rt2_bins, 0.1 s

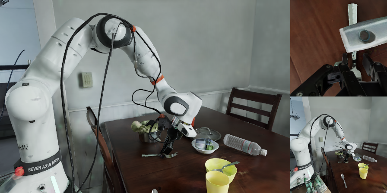R 493 -119 14, -29 37 -88, 79 62 0, 32. Camera -109 -628 496, 68 70 -22, 71 -70 -4

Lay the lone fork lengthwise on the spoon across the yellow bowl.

0 128 128 128 128 128 128 163
